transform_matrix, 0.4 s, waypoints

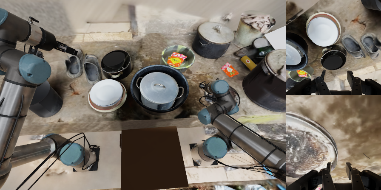R 410 -475 60, 53 -24 -82, 42 91 0, 39. L 400 343 440, 50 -29 -82, 50 87 0, 55. Camera -168 17 906, 54 -2 -84, -4 -100 0
right matrix: -0.740 0.418 0.527 0.410 0.343 0.909 -0.239 -0.475 -0.578 0.004 -0.816 0.060; gripper: 0.039
left matrix: -0.711 0.495 0.499 0.400 0.403 0.869 -0.288 0.343 -0.576 -0.003 -0.817 0.440; gripper: 0.055

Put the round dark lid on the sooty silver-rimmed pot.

right matrix: -0.740 0.418 0.527 0.409 0.343 0.909 -0.239 -0.477 -0.578 0.004 -0.816 0.031; gripper: 0.040
left matrix: -0.711 0.495 0.499 0.400 0.403 0.869 -0.287 0.343 -0.576 -0.002 -0.818 0.439
